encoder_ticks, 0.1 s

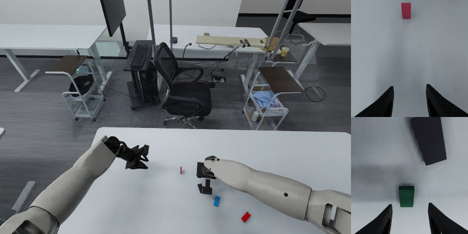R joints -40 -32 79 79 71 19 55, 561 -96 37, 31 -3 -95, 12 99 1, 44. L joints 24 37 -39 -69 -3 1 68, 575 205 103, -1 -64 -77, -100 1 0, 38. Torso joints -170. Base. Camera 159 61 887, 68 0 -73, 0 -100 0
1597,1686,2944,2946,2854,2268,2678,44,2325,2468,1606,1261,2015,2056,2821,38,-170,0,0,2048

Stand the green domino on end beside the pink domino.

1597,1686,2944,2946,2854,2268,2678,46,2325,2470,1606,1262,2016,2052,2822,39,-170,0,0,2048
